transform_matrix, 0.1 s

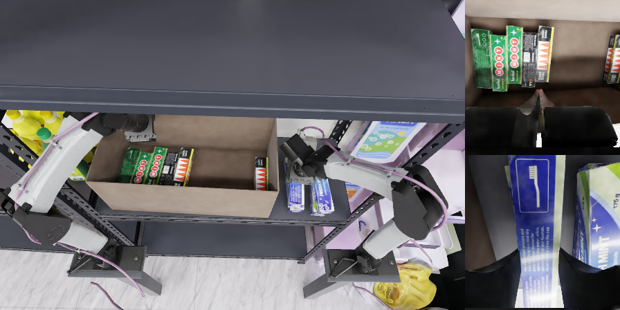R 263 -208 59, 46 -5 -88, -11 -99 0, 44. L 271 241 287, 54 -14 -83, -3 -99 14, 0. Camera -199 16 948, 53 0 -85, 1 -100 1
right matrix: 0.879 -0.109 0.463 0.263 -0.098 -0.994 -0.048 -0.208 0.466 -0.003 -0.885 0.059; gripper: 0.044
left matrix: 0.839 -0.030 0.544 0.271 0.053 -0.989 -0.136 0.241 0.542 0.143 -0.828 0.287; gripper: 0.000

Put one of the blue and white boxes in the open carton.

right matrix: 0.849 -0.109 0.517 0.269 -0.118 -0.993 -0.017 -0.207 0.515 -0.047 -0.856 0.129; gripper: 0.020
left matrix: 0.814 -0.037 0.580 0.274 0.066 -0.986 -0.155 0.242 0.577 0.164 -0.800 0.300
